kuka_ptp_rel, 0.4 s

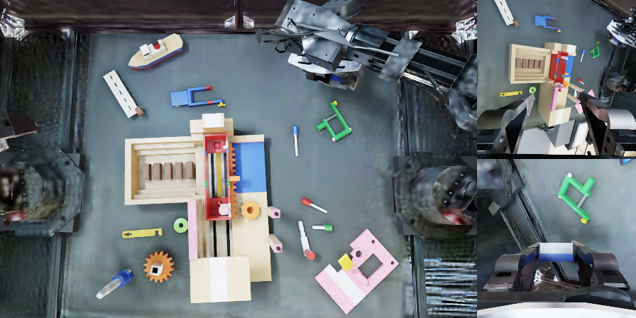R joints -35 26 -7 -15 108 83, 235 -213 137, -14 -65 -75, 41 65 -64, 40. L joints 14 -40 9 0 90 90, 59 255 393, 12 -49 -86, 19 -84 50, 61. Camera 0 1 699, 12 0 -99, 1 -100 0

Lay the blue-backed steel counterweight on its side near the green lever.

R: PTP_REL {A1 0.68, A2 3.01, A3 -0.13, A4 -4.62, A5 -1.17, A6 11.31}
R: GRIP(0.0)
